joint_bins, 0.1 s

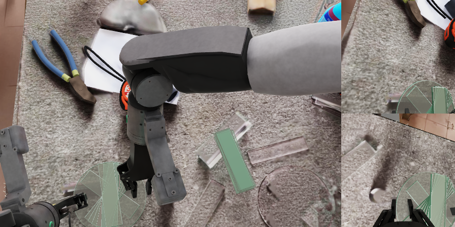R joints 83 4 -117 -65 17 -38 60, 321 79 17, -40 22 -89, 6 98 21, 21. L joints -27 72 58 -123 -115 28 42, 341 204 17, 34 -26 -90, -5 -96 26, 17. Camera 123 86 816, 38 -13 -92, -31 -95 0

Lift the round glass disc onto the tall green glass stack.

130 129 129 126 130 129 130 68 127 129 127 125 124 128 131 53
